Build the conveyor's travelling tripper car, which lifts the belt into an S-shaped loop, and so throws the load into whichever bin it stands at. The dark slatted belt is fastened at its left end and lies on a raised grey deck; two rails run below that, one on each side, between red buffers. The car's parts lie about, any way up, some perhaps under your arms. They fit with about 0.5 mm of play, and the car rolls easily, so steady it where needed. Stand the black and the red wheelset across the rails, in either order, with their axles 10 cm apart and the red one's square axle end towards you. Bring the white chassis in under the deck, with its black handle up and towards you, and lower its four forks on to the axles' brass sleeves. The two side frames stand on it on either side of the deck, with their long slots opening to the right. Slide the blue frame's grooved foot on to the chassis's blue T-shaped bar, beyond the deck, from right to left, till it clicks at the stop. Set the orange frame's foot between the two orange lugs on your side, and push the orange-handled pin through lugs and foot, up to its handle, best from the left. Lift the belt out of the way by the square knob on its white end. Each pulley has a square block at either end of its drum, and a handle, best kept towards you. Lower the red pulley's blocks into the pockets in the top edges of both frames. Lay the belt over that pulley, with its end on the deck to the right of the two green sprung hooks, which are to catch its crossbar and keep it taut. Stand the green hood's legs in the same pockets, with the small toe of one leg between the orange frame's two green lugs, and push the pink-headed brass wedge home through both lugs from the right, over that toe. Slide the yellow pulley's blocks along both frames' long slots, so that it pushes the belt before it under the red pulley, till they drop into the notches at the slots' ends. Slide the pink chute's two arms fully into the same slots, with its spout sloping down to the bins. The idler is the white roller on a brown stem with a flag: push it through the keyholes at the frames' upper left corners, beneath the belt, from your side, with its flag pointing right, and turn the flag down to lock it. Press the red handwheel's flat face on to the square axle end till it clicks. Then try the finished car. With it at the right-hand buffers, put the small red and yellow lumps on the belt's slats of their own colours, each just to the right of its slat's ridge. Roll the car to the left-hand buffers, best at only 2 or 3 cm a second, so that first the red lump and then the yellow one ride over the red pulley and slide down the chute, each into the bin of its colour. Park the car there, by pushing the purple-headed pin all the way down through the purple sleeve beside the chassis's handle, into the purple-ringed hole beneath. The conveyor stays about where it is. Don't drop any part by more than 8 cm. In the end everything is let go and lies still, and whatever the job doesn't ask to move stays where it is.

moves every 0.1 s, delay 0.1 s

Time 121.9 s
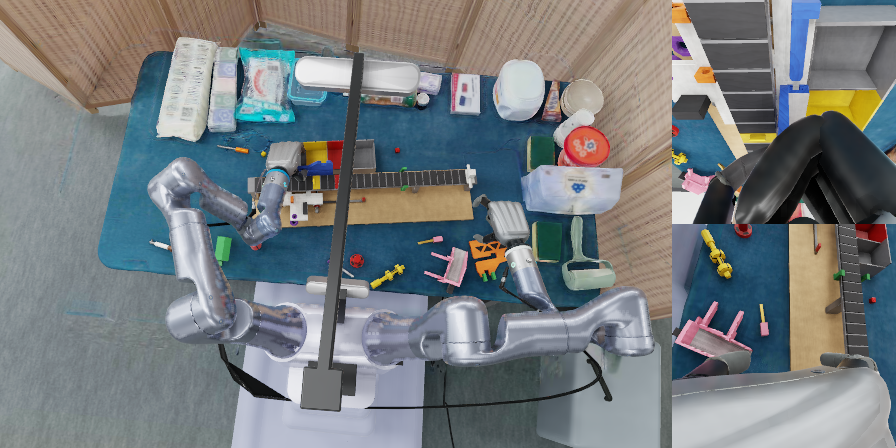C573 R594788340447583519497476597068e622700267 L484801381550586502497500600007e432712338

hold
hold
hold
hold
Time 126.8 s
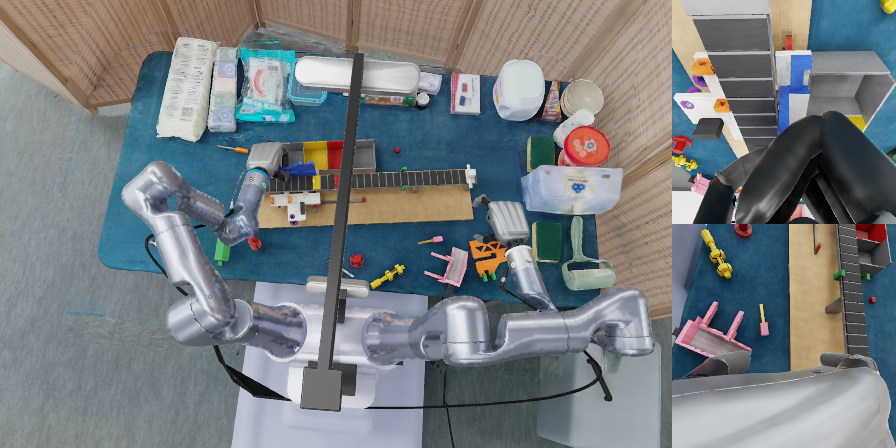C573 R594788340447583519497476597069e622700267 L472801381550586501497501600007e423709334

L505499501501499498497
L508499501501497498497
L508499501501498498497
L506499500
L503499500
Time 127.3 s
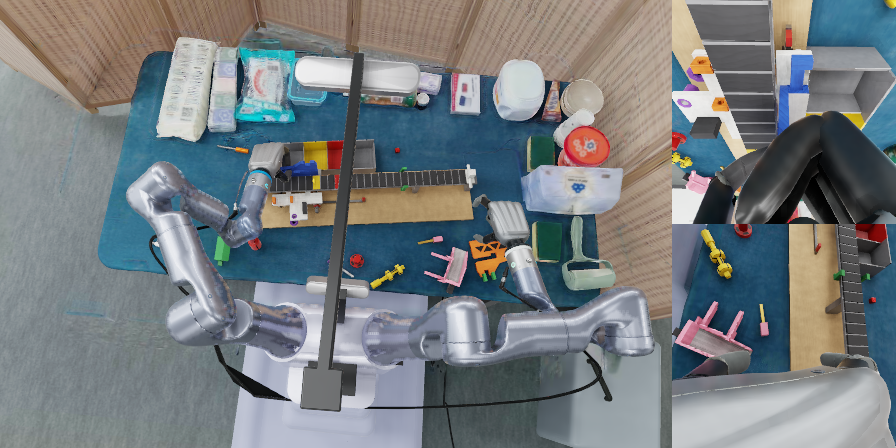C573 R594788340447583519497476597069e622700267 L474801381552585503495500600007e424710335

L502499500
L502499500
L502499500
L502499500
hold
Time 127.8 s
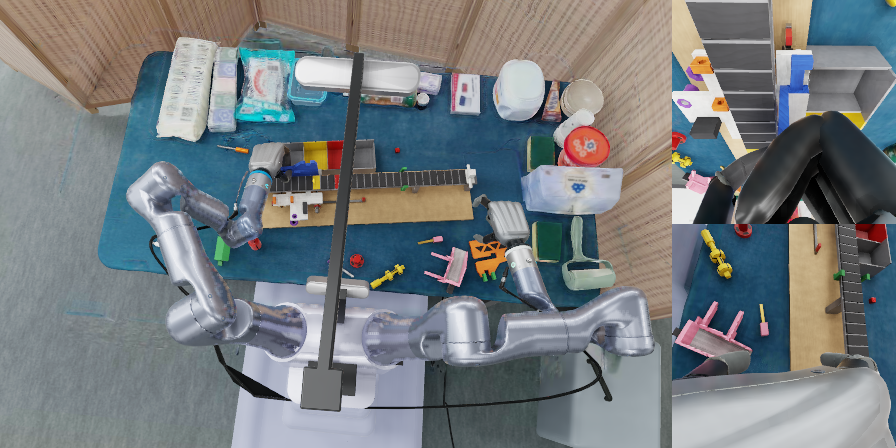C573 R594788340447583519497476597069e622700267 L474801381552585503495500600007e424711335

hold
hold
hold
hold
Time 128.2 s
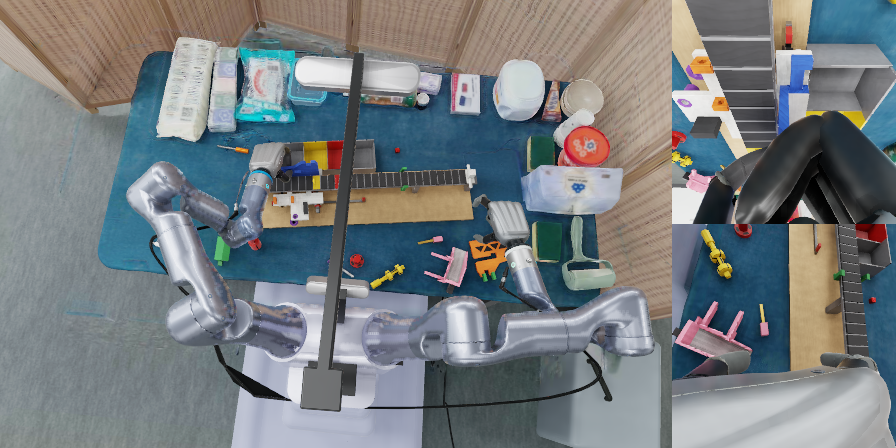C573 R594788340447583519497476597069e622700267 L474800381552585503495499600007e424710335

hold
L500499500500500501497
L501498500499499503497
L501498500
L502498500
hold
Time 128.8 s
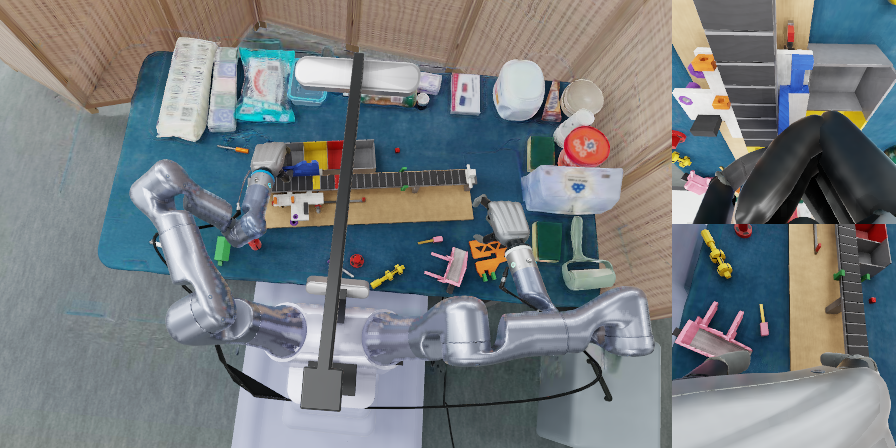C573 R594788340447583519497476597069e622700267 L475800381550586503494500600007e425710335

hold
hold
L495500500
L491500500
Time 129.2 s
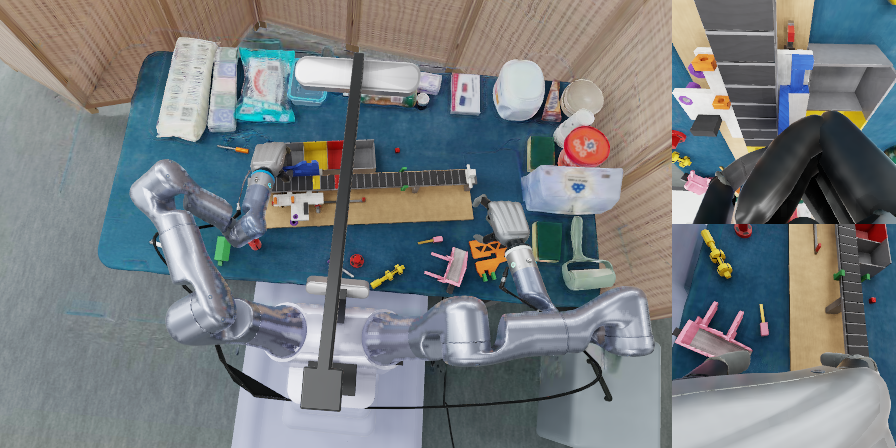C573 R594788340447583519497476597069e622700267 L474800381550586503494500600007e425710335

L492501500
L492501499
L492501499
L491502499
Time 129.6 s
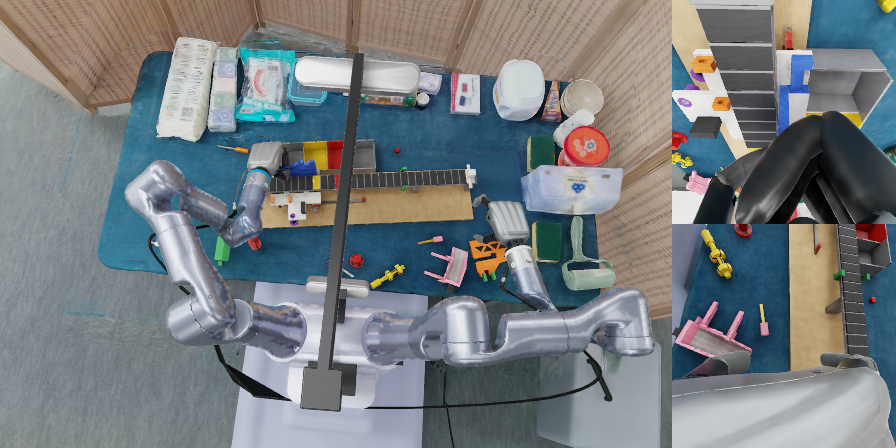C573 R594788340447583519497476597069e622700267 L472799381550586503494500600007e423709335

L492502499
L491501499
L491501499
L494501500
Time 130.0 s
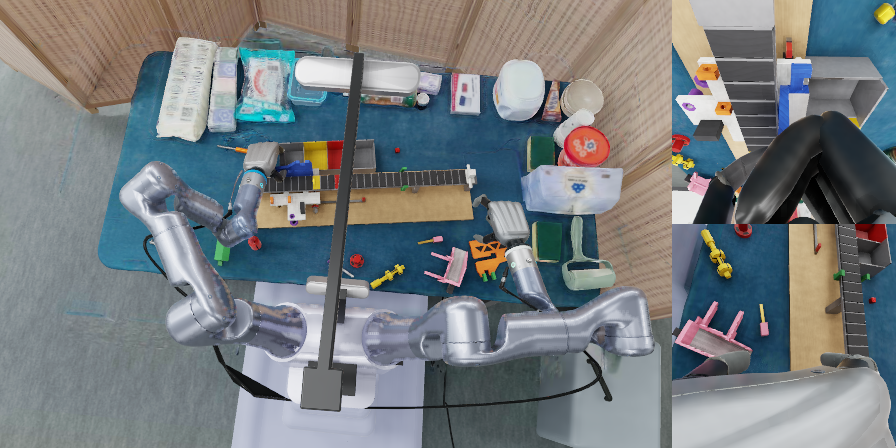C573 R594788340447583519497476597069e622700267 L469799381550586503494500600007e421708334

L497501500
L497501500
L497501500
L498501500
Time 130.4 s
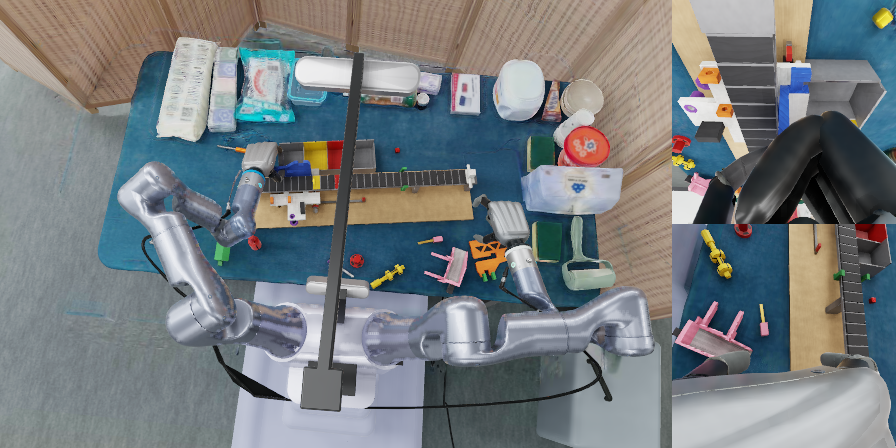C573 R594788340447583519497476597069e622700267 L469800381550586503494500600007e421708333

hold
hold
hold
hold
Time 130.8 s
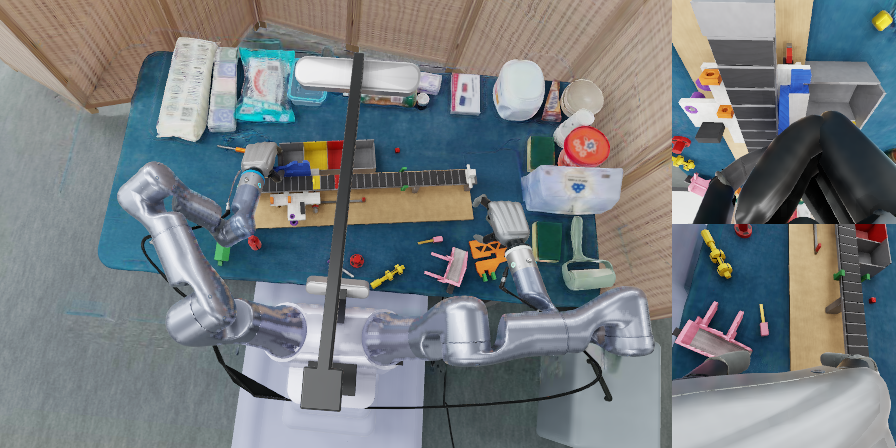C573 R594788340447583519497476597069e622700267 L469800381550586503494500600007e421708333

hold
L499502500
L499503501501500500497
hold
hold
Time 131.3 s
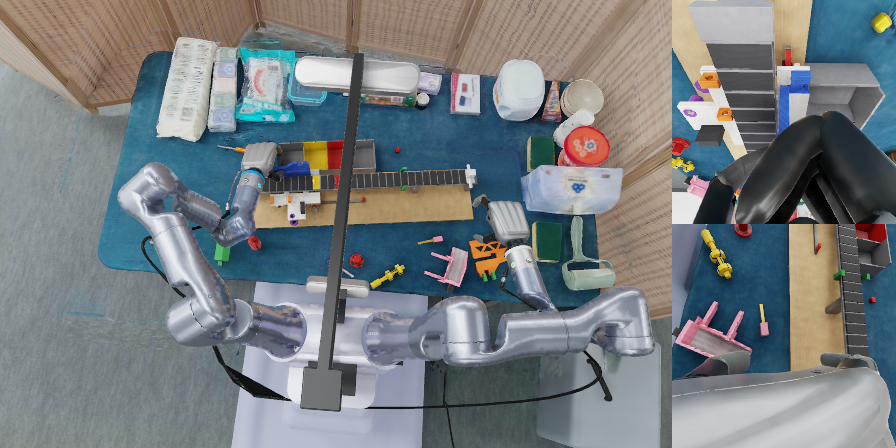C573 R594788340447583519497476597069e622700267 L468801381550587503494500600007e421709333

hold
hold
L497499500
L494499500
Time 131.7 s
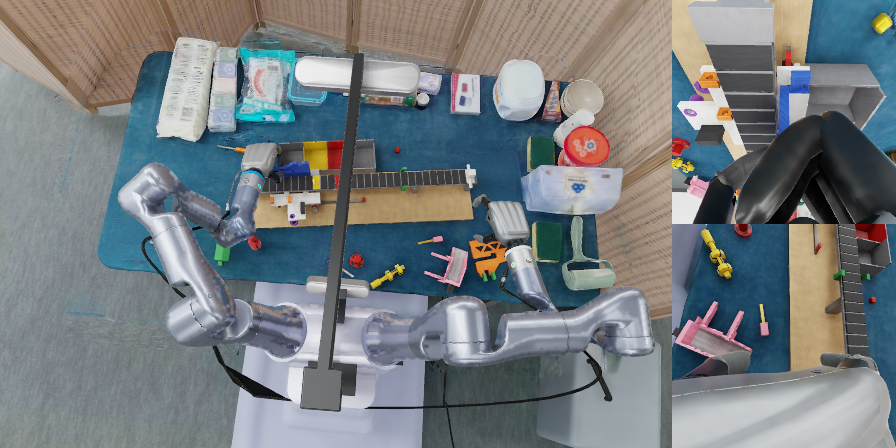C573 R594788340447583519497476597069e622700267 L468801381550586503494500600007e420709333

L493500500
L495500500
L498500500
hold
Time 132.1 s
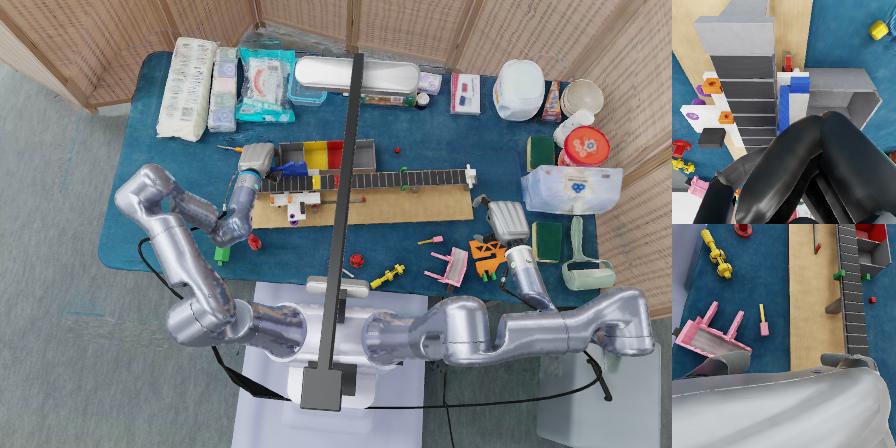C573 R594788340447583519497476597069e622700267 L467801381550586503494499600007e419709333

hold
hold
R507508497499500492460 L499500500500500500514
R515517495498499484460 L500500500500500500511
R517522493496499483485 L499499500500500500515
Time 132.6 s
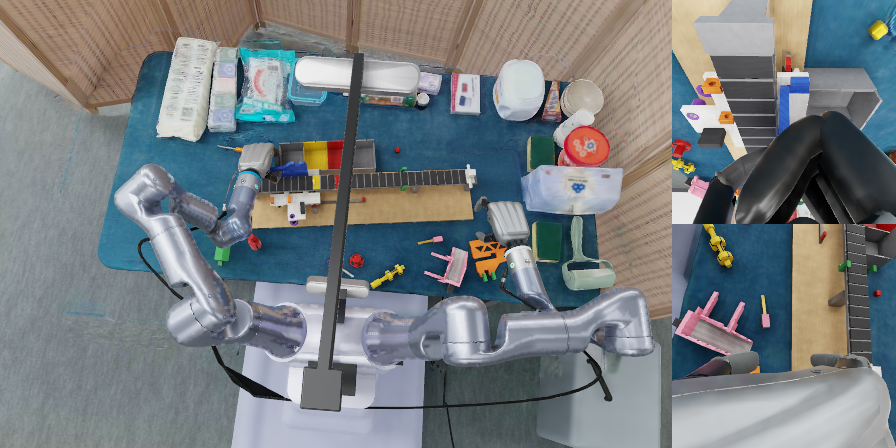C573 R596790340455588518494477597041e622701267 L466800381550586504494499600008e419708333

R517523493496499483500 L499498499500500500514
R516522494496500483500 L495488497498500500509
R515521494497500483500 L490478495496500501500
R514521494497499483500 L496475490491501502500
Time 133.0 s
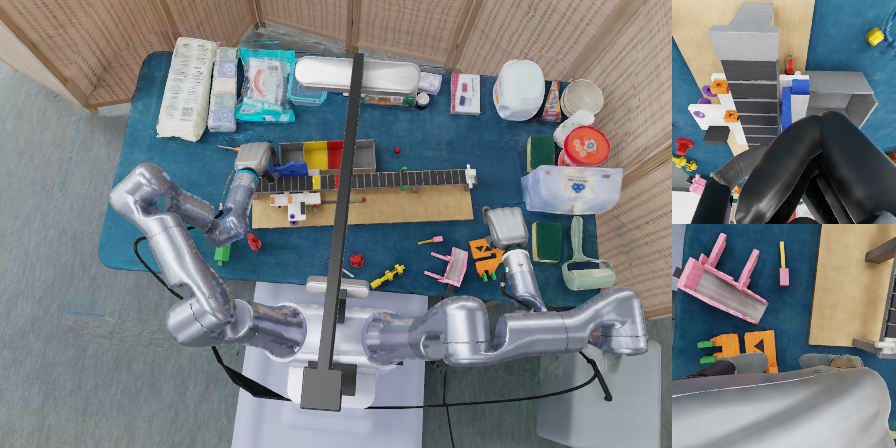C573 R603799337481597513487484598030e623705268 L464797380550587502493501600020e419703332

R516521494497499483500 L504478483484501503500
R516521494497500483500 L510480481482501503500
R516521494497500483500 L512481482483501503500
R515522494497499483500 L512485481482501503500
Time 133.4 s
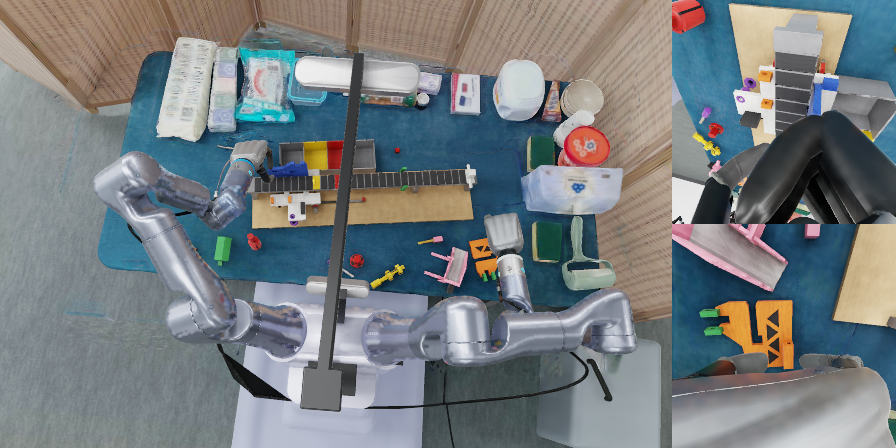C573 R611808335507599508483493598030e623713269 L463790373544588483492523597021e423683328

R516522495497499482500 L510487483482500503500
R508513497498500491500 L511489484482500503500
R501504499 L510492484483499503500
L509494494491499500500
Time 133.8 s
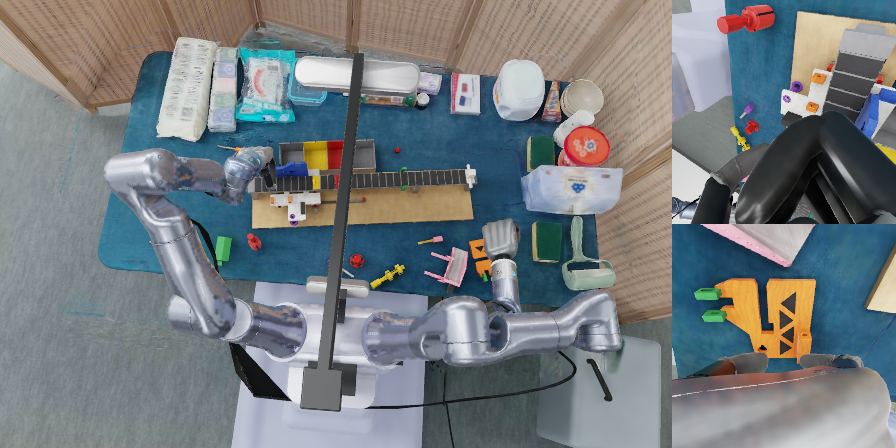C573 R615814333525597505481500598030e622721269 L466786365537583459490548587021e436669323

L507498495492498500500
L504500489489499503500
L508499491490498502500
L506499496494499500500
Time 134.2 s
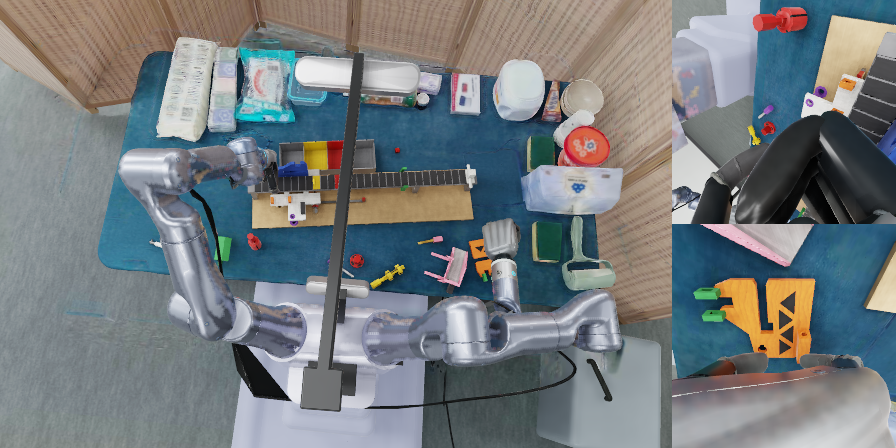C573 R615814333525597505481500598030e622721269 L467785361535577447487560579021e442668323

L504500496495499500500
L503500494494500501500
L505500493493500501500
L505500493493499501500
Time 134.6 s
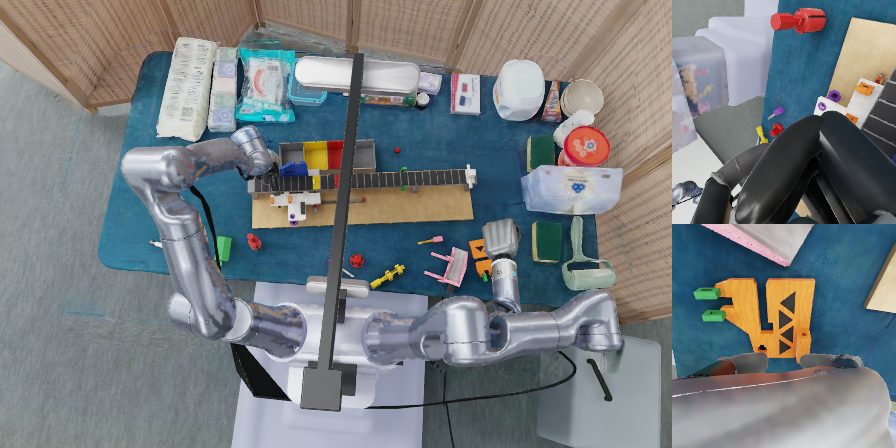C573 R615814333525597505481500598030e622721270 L468784358534572440486567573021e441670326

L505501493494499501500
L504501495495500501500
L503500497
L502500499
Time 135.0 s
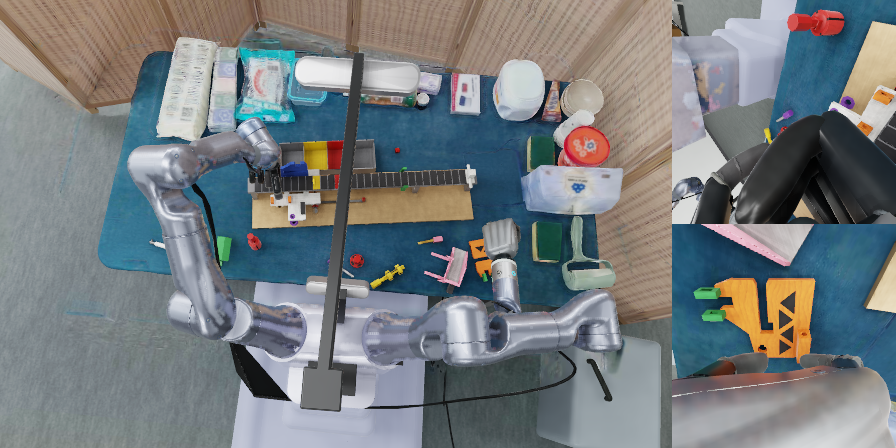C573 R615814333525597505481500598030e622721270 L469785356533569436484571568021e441673327

hold
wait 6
R497505511
R495509519
R493509519
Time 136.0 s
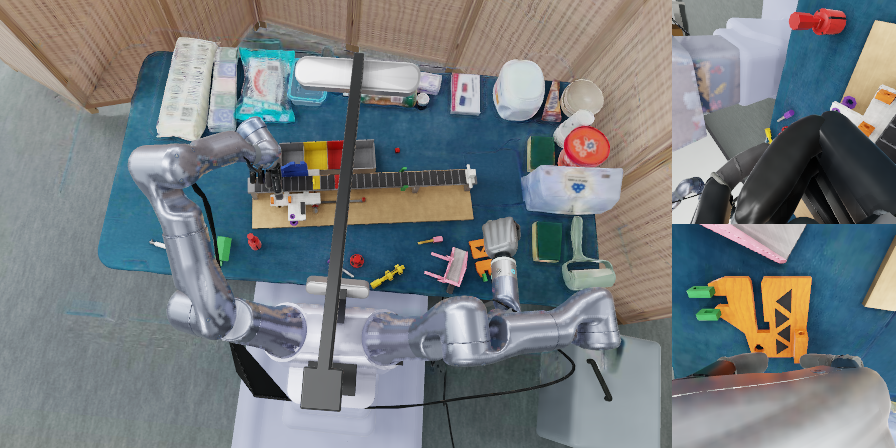C573 R615815335526597505481500598030e621722271 L470785356533568435484572568021e441673328

R498511509
R501513503
R501513500
R499509500
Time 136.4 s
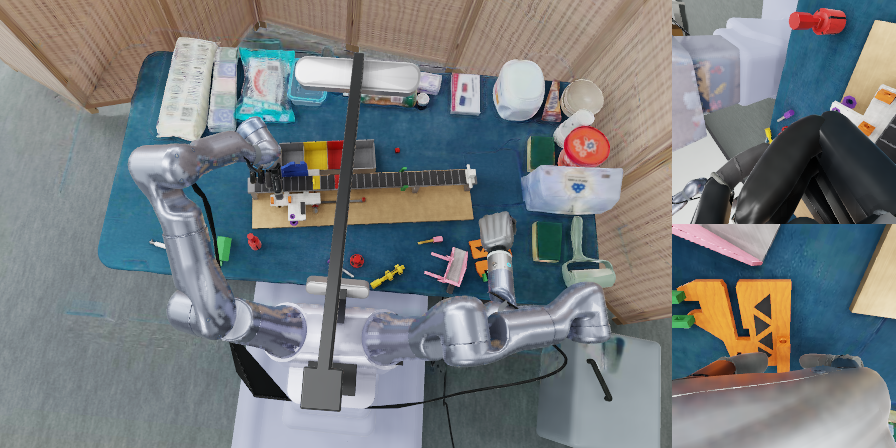C573 R615820339525597505481500598030e620726274 L470785356533568435484572568021e441673328

R499507500
R500508500
R500509500
R500508499
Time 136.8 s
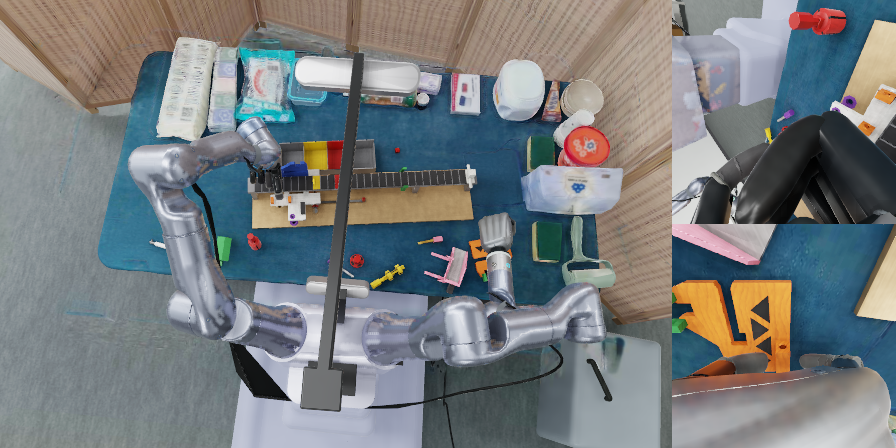C573 R616822339526597505481500598030e619728274 L470785356533568435484572568021e441673328

R499505499
R499504499500500500485
R499505499500500500485
R499504499500500500478
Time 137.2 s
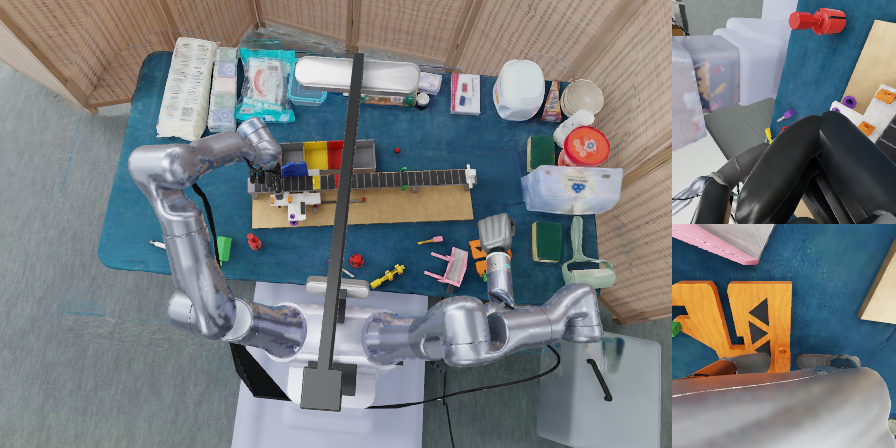C573 R616824340526596505481500598021e619730274 L470785356533568435484572568021e441673328

R499502499499500500484
R499501499499500501489
R499501499500500501489
R499501499500500500489
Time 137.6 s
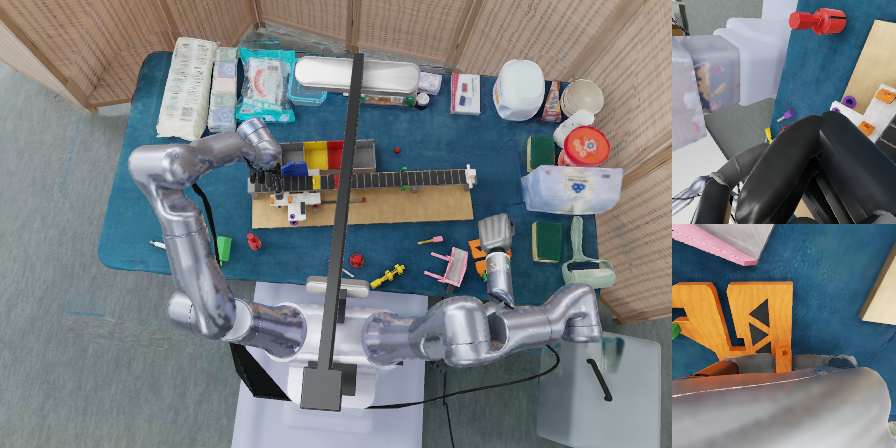C573 R616825340525597505481500598014e619730274 L470785356533568435484572568021e441673328

R499501499
hold
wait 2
R497487499499498500490
R495472499499497500490
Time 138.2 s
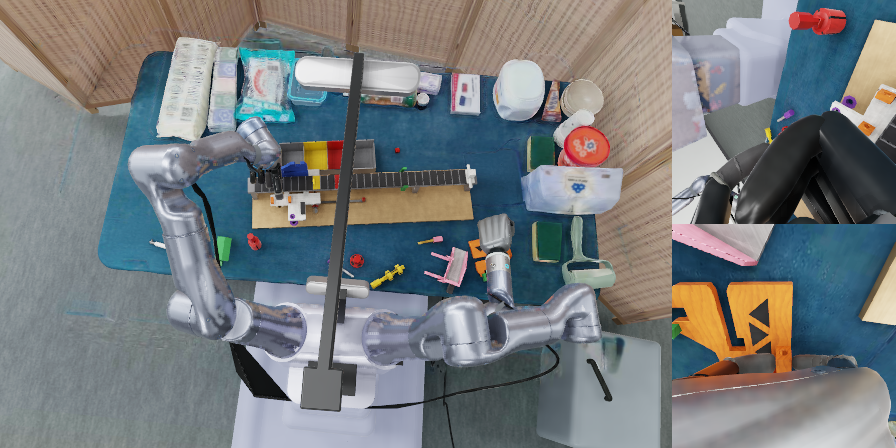C573 R615823339525597504480501598014e619727274 L470785356533568435484572568021e441673328

R488468499499490499490
R479472498498484498490
R484484498498488498490
R483485498499488498490
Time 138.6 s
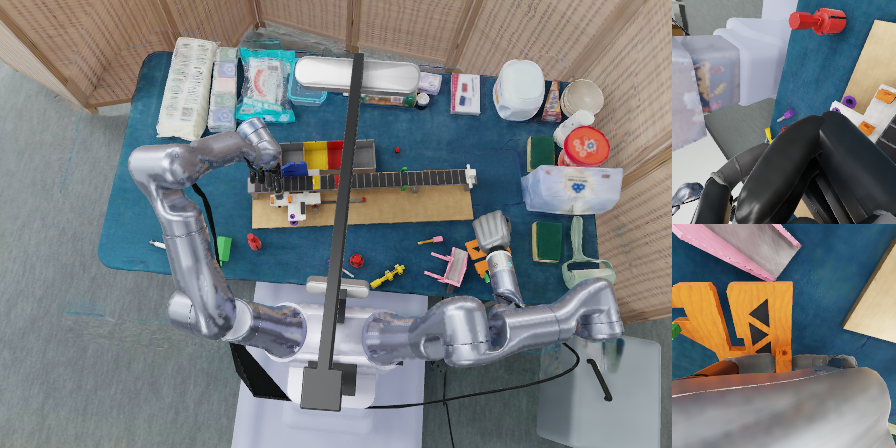C573 R609814338525597506467503595014e622717275 L470785356533568435484572568021e441673328

R477483496498483498490
R470482496498480498490
R471483495498480497490
R468488494499480498490
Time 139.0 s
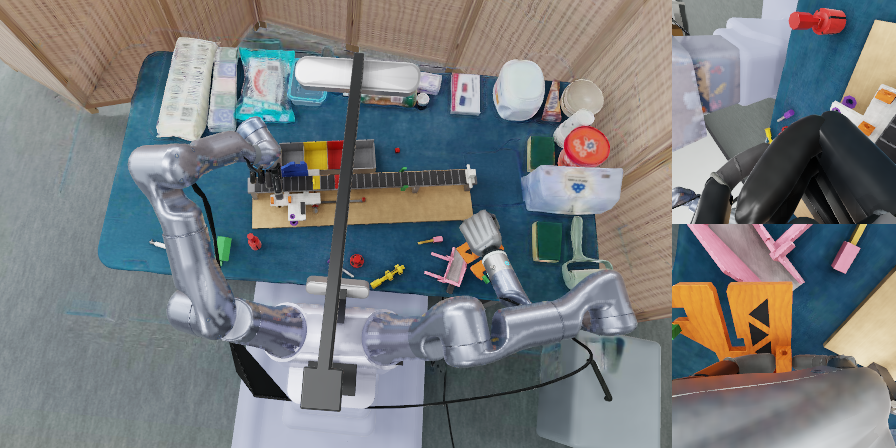C573 R598807336525596509444507582014e622708277 L470785356533568435484572568021e441673328

R467491494501480497490
R466496492502480497490
R465499492502481498490
R478500496501488498490
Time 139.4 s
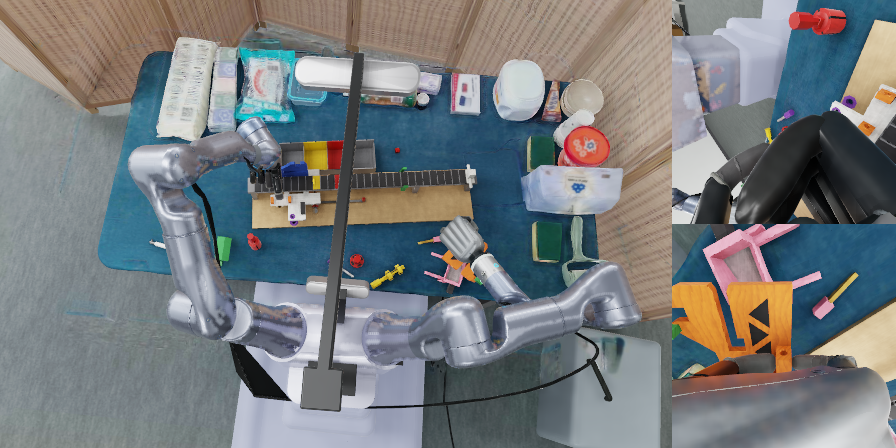C573 R584805333525595518424508564014e621706279 L470785356533568435484572568021e441673328

R478503496502488499490
R471505494504485498490
R475504494503488499490
R475504495503488499490
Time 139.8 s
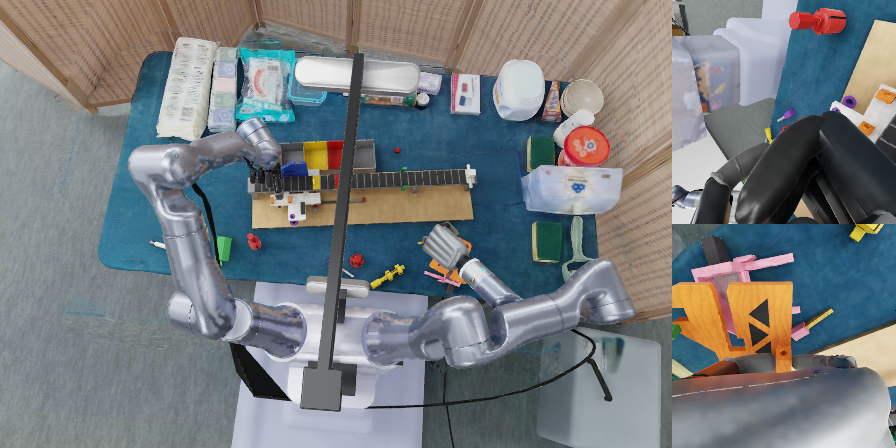C573 R575806330523594524415508552014e621709281 L470785356533568435484572568021e441673328

R470505495505484498490
R475504495504488499490
R476503496504488498490
R470503497505484497490
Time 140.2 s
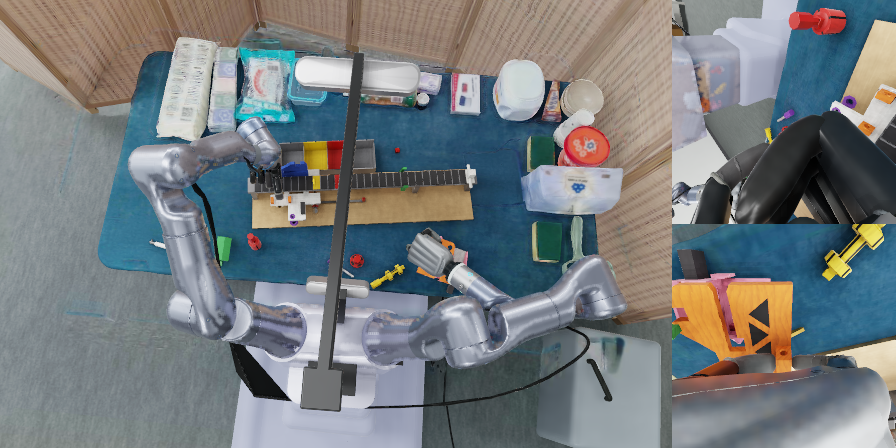C573 R565808328521592533407508537014e620713284 L470785356533568435484572568021e441673328

R476501497504488498490
R477500498504488497490
R470499499506484496490
R464496499507482496490
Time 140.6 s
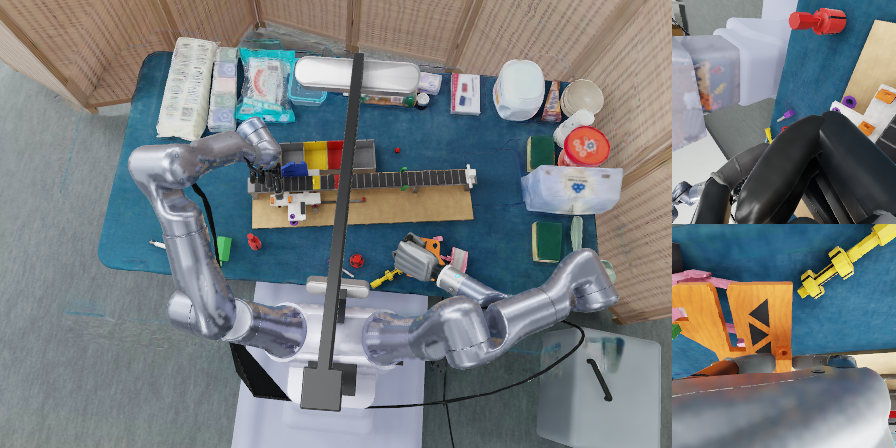C573 R555809327518589542402510519014e618715288 L470785356533568435484572568021e441673328

R465494501507482496490
R465493502508482496490
R465492503509482496490
R464492503508482496490
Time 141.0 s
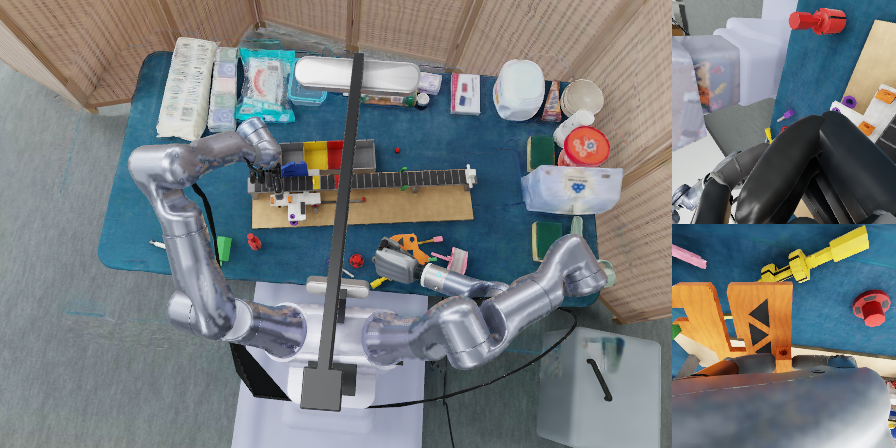C573 R541807327511583555401516495014e615716295 L470785356533568435484572568021e441673328

R463492504508482496490
R477495503505489498490
R477495503506490498490
R470495504508486497490
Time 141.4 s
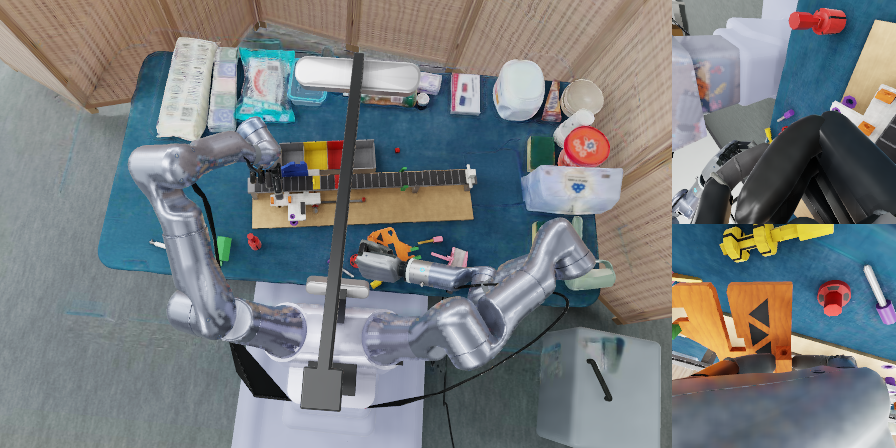C573 R529805328503577563405522477014e610716303 L470785356533568435484572568021e442673328

R474495503505490499490
R476496504505490498490 L515503499
R471496504507487497490 L529505498
R472494505507488499490 L530504497
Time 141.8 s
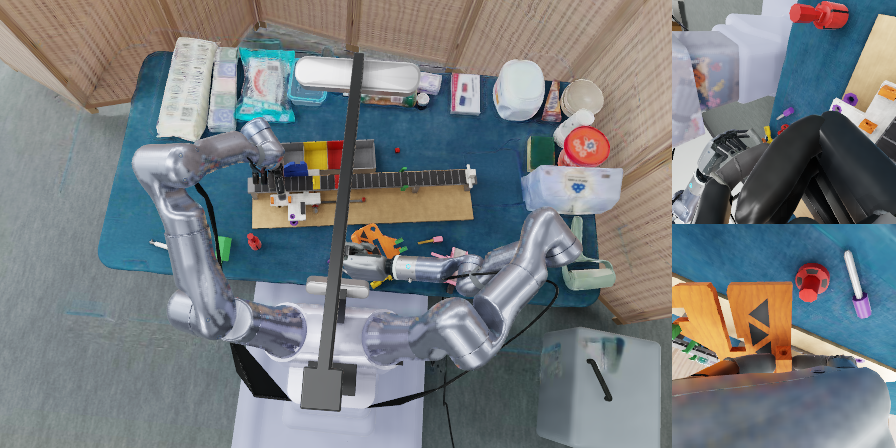C573 R518804329495572569411528464014e605716309 L473785356534568435484572568021e444674328

R472496505506489499490 L528505498
R467496505507487498490 L532506497
R470495504507488499490 L529504497
R470496505507488499490 L528505497
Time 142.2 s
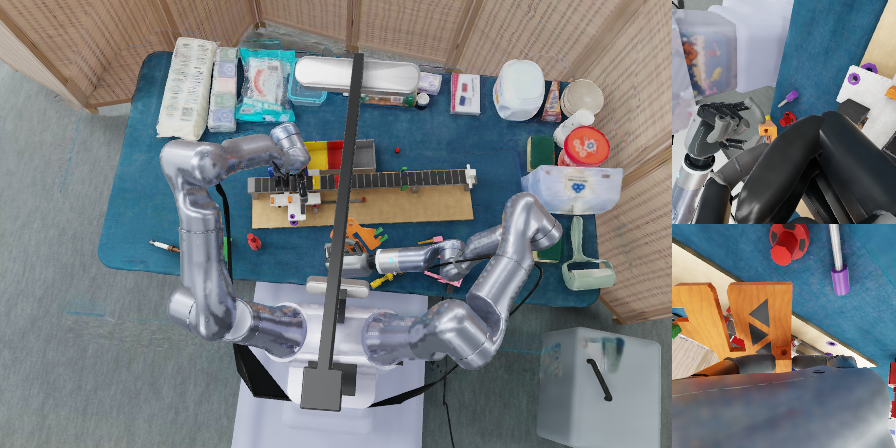C573 R506802331484566573419533452014e597716317 L486788354534568435484572568021e452677331

R469497505507488498490 L528506497
R469495505507489499490 L529506496
R483497502504494500490 L515503498
R486498502503494500490 L506503497
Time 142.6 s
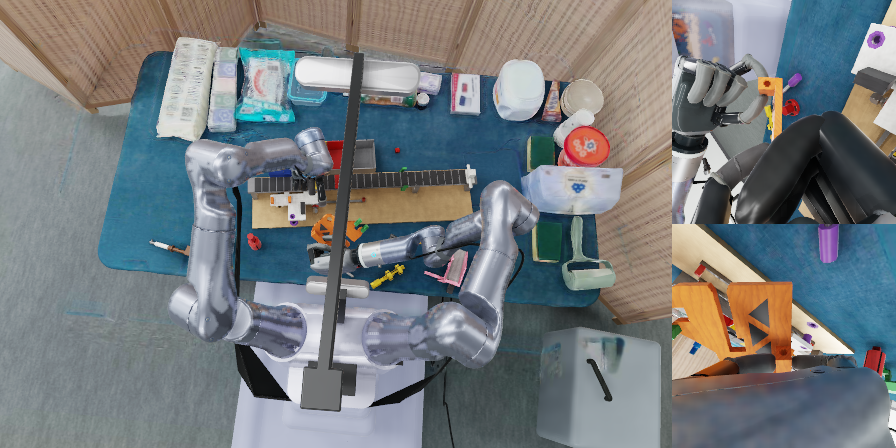C573 R495801332474560575427539444014e586714323 L497790353534568435485572568021e460680332

R485498502503494499490 L503504496
R484496502504494500490 L503505495
R487497502503495500490 L502504496
R489498502503496500490 L501503497
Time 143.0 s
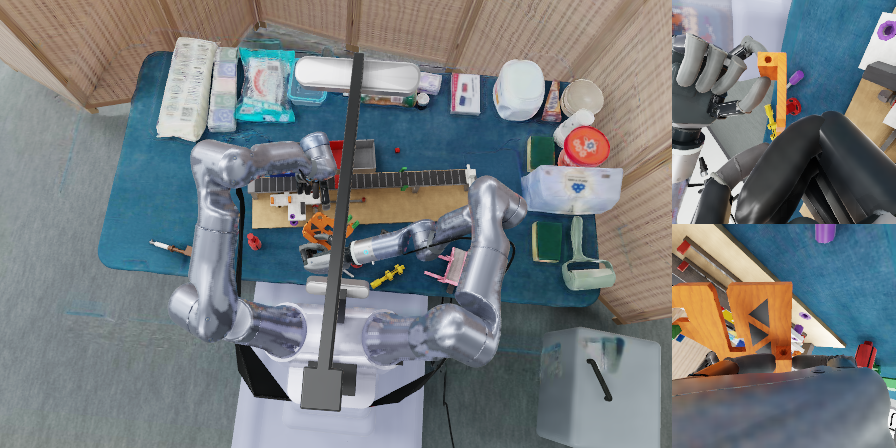C573 R490801333470559575432542440014e582713325 L498792351534568435484572568021e461681332

R491498501502496500490 L501503498
R492498501502496500490 L501503498
R492497501502497500490 L501502498
R492498501502497500490 L501502498
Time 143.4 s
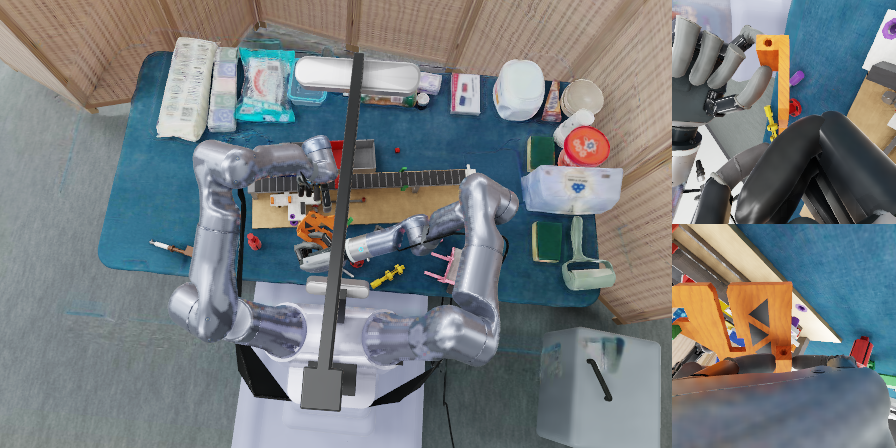C573 R487801333467557575435544438014e577712327 L499793350534568435484572568021e462681332

R493498501
R496498500
R498499500
R498499500
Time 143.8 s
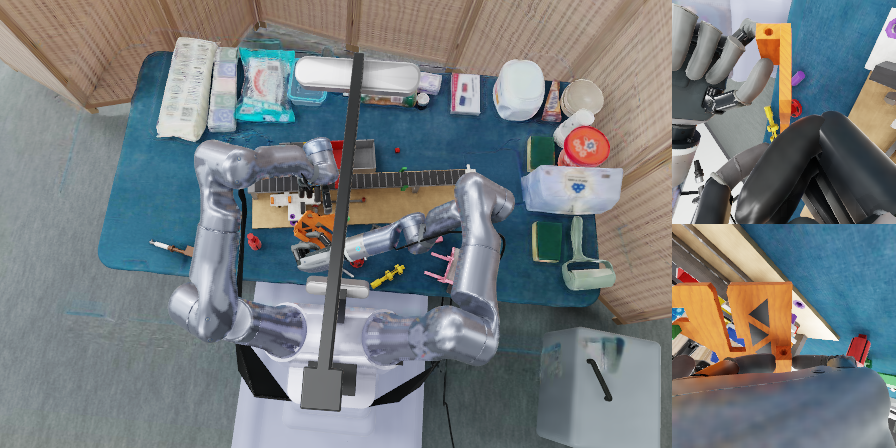C573 R485801334466556575436545438014e576712327 L499793350534568435484572568021e463682332

R498498500
R499498500
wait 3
L502504496
L503508493
L503507493
L502505495499499500500
L502505496
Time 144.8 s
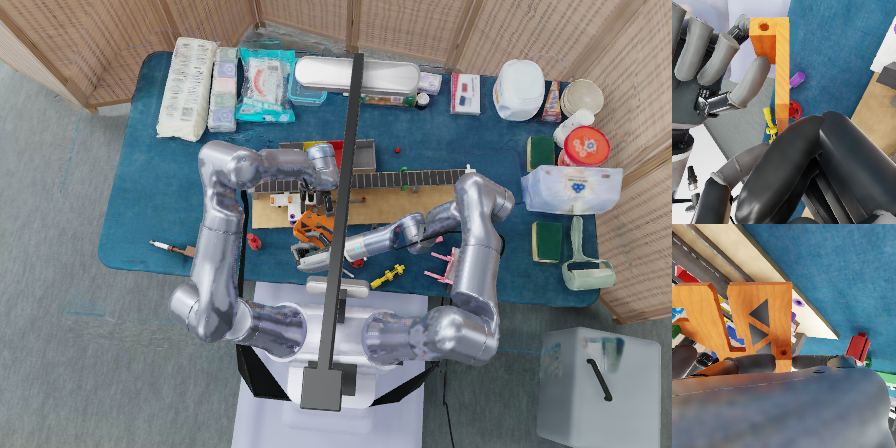C573 R485800334465556575436545437014e576712327 L500796348534568435484572568021e464682332

L502505496
L502505495
L501504497
L501503497500500500487
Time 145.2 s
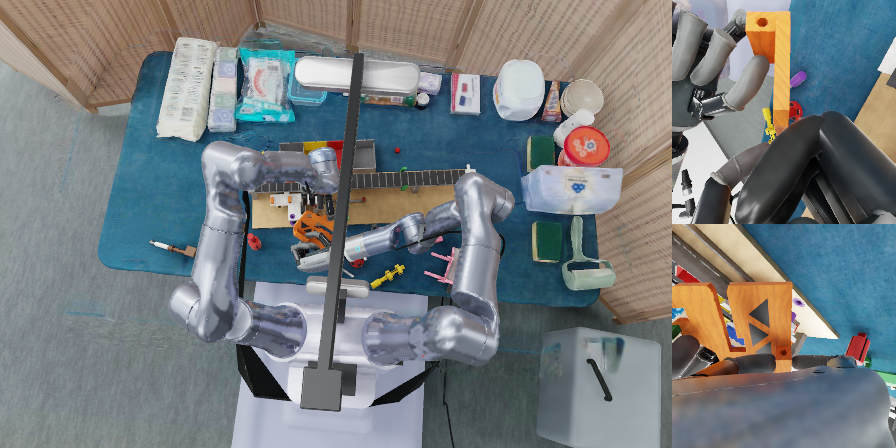C573 R485800334465556575436545437014e576712327 L501797346535568435484572567021e466683332

L501503498500500500487
L501502498500500500484
L500500499500500500490
hold
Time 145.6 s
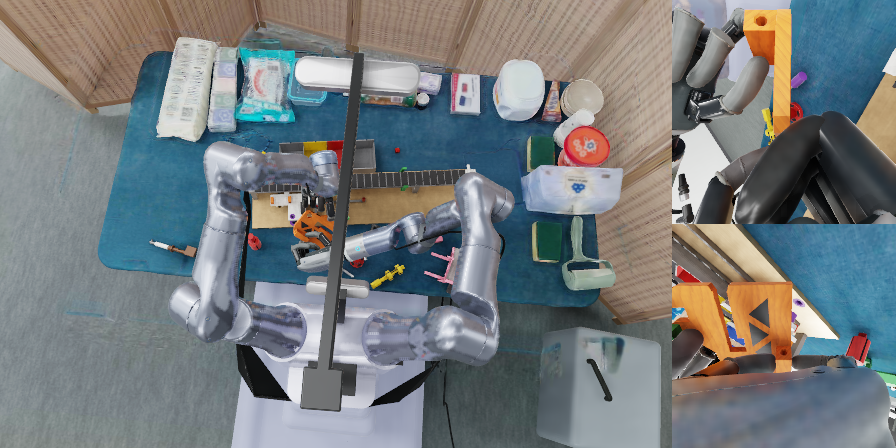C573 R485801334465556575436545438014e576712327 L501798345535568435484572567008e466683332

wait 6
R500500500500500500514
R500500500500500500509
R500500500500500500506
hold
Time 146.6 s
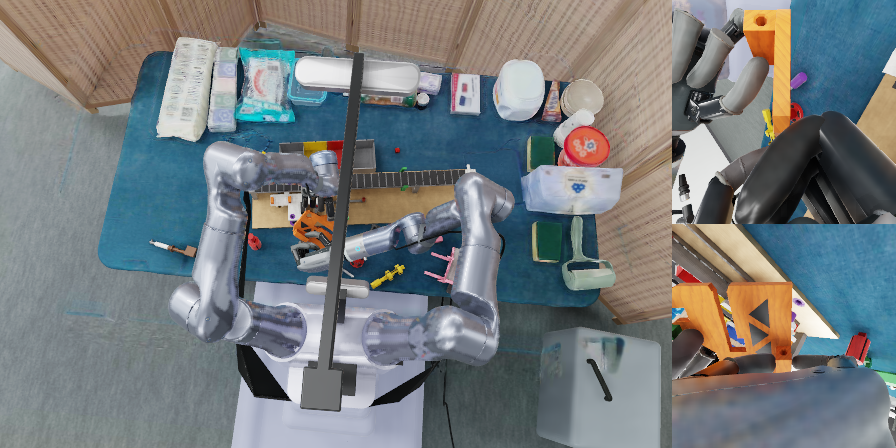C573 R485800334465556575436545437015e576712327 L501798345534568435484572567007e466683332

hold
hold
R500500499500500500514
R501499498500500500514
R507492491499501500508
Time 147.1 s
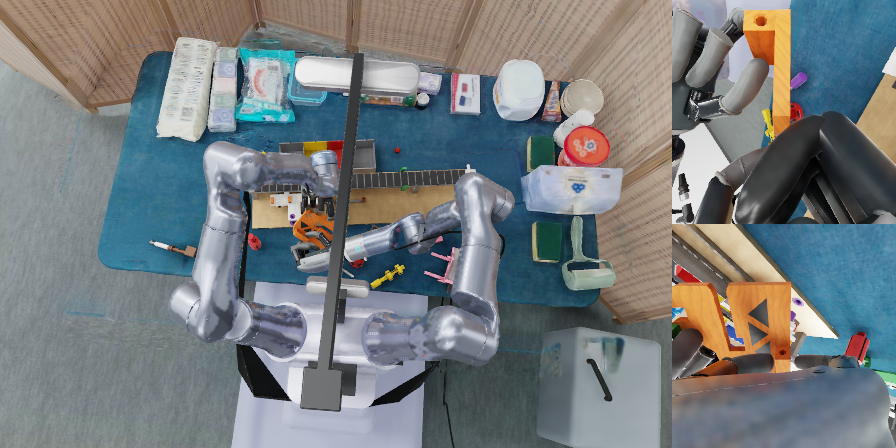C573 R485800333465556575436545437022e577712327 L501798345534568435484572567007e466683332

R513487484
R524489489496506505500 L496495505504499495497
R534493498493511509500 L491490510508498489497
R527498501494509506500 L490492507506499491497
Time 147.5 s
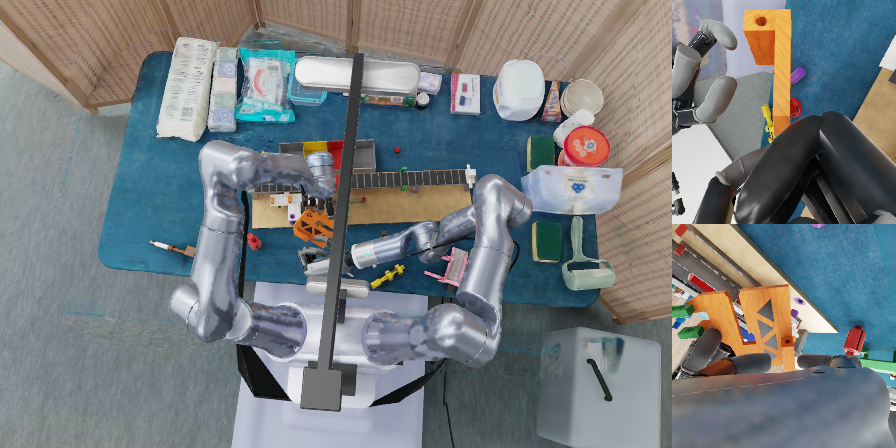C573 R492796329466556575431539439025e585711324 L501797347539569439486570570007e464681331

R525497501494508507500 L490492505505499490497
R531496502493511511500 L491488509508498487497
R524500502495508507500 L490492505505500492497
R522499502494508507500 L490493501505501492497
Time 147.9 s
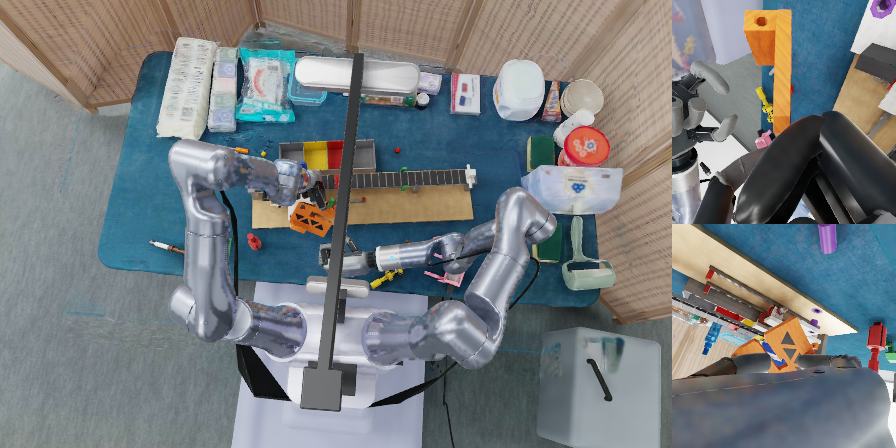C573 R503795330469559574420526446025e596715317 L497793351552568447494564577007e455674328

R528496504493511510500 L491489508509498487497
R535499504492514511500 L485488508511499486497
R532498503491514511500 L486488508512498486497
R530498502491513512500 L487490507512497486497
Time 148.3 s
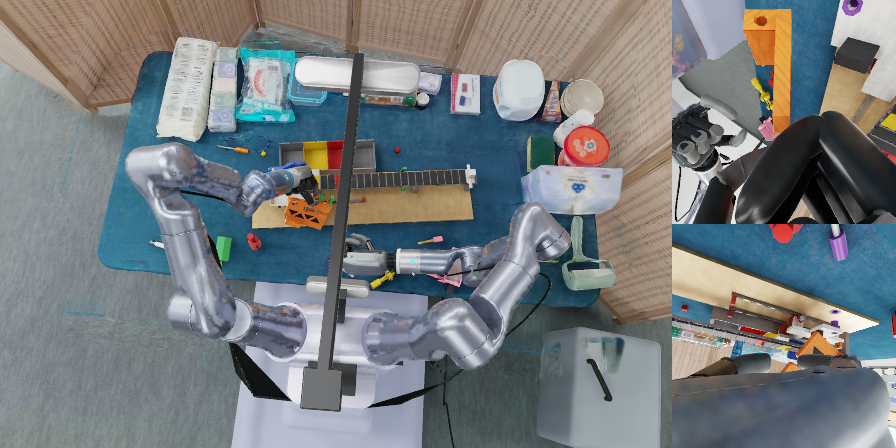C573 R514793331472563573410509458025e603719310 L492789355564564457502554584007e436677328

R530497502492513512500 L486492506512496487497
R530498502492513512500 L485494506513495488497
R529497502491513512500 L485495505513495488497
R527498502491513512500 L485497503512495488497
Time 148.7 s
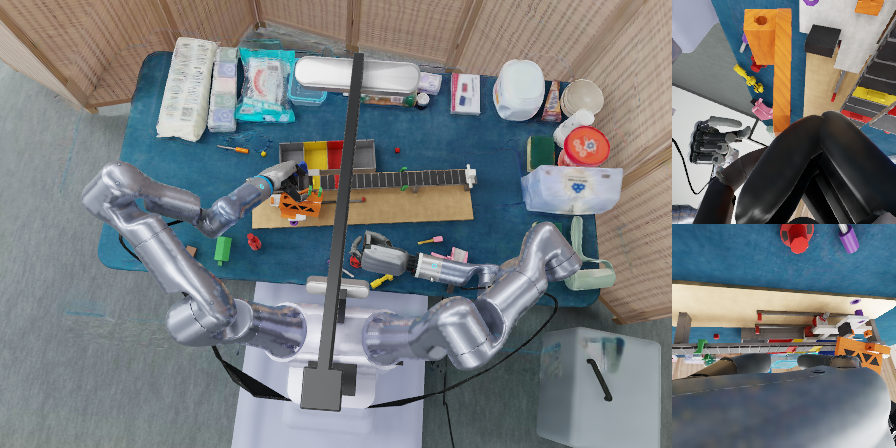C573 R526792332474567570404488476025e609724302 L487786358577558473506535593007e412690324

R527497503492514512500 L484498504513494489497
R527498503492514511500 L484499504513493489497
R527498502491513511500 L484500503513493489497
R516499501495508507500 L489502502507496494497
